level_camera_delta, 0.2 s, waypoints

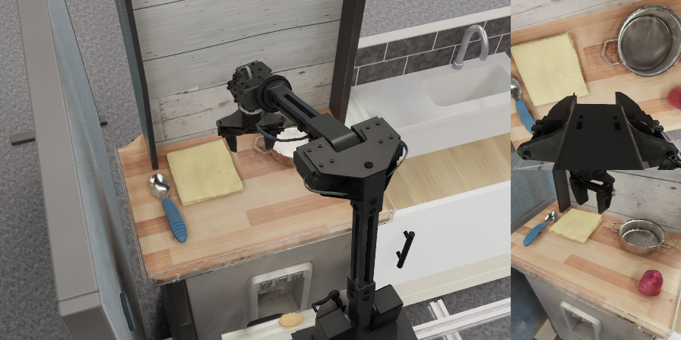R -7 793 637, 0 99 10, 100 -1 8, 43. Camera 897, 0 81 59, 100 0 0

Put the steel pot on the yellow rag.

R537516514496521505496
